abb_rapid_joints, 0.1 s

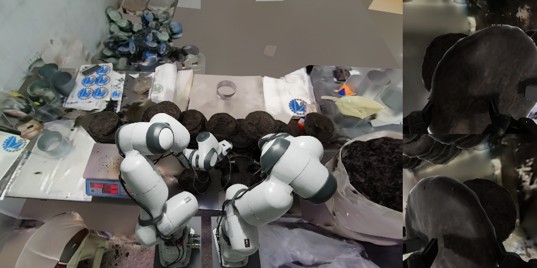R joints -88 13 49 -153 27 143 -51, 322 -282 194, 9 48 -87, -19 -85 -49, 80. L joints 37 33 -60 -154 3 173 -12, 328 -156 185, -12 -45 -89, -15 -87 46, 77. Camera -189 16 1408, 53 -1 -85, -1 -100 0
T_ROB_R: MoveAbsJ [-87.9,13.0,48.8,-152.9,27.0,143.3,-50.9], vmax, fine, tool0;
T_ROB_R: g_MoveTo 79.6;
T_ROB_L: MoveAbsJ [36.7,32.7,-59.7,-154.1,3.2,172.8,-11.6], vmax, fine, tool0;
T_ROB_L: g_MoveTo 76.7;

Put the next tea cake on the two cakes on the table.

T_ROB_R: MoveAbsJ [-85.5,11.7,56.0,-157.6,34.7,145.1,-52.6], vmax, fine, tool0;
T_ROB_R: g_MoveTo 79.1;
T_ROB_L: MoveAbsJ [46.3,34.4,-66.2,-157.1,3.2,175.3,-8.4], vmax, fine, tool0;
T_ROB_L: g_MoveTo 76.5;
